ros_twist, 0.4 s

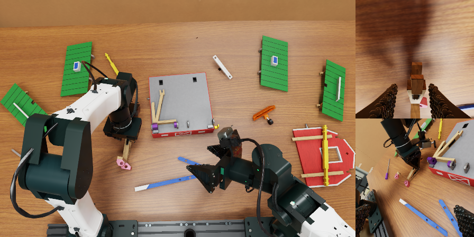R 185 -30 169, 39 82 -42, 58 -58 -57, 98. L 280 198 33, -24 4 -97, -18 -98 0, 38. Camera 67 33 789, 35 0 -94, -2 -100 0

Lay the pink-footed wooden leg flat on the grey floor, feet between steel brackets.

right_twist: {linear: {x: 0.000, y: 0.000, z: 0.000}, angular: {x: 0.00, y: 0.00, z: 0.00}}
right_gripper: {position: 0.098}
left_twist: {linear: {x: -0.001, y: 0.001, z: 0.001}, angular: {x: 0.01, y: 0.00, z: 0.02}}
left_gripper: {position: 0.002}
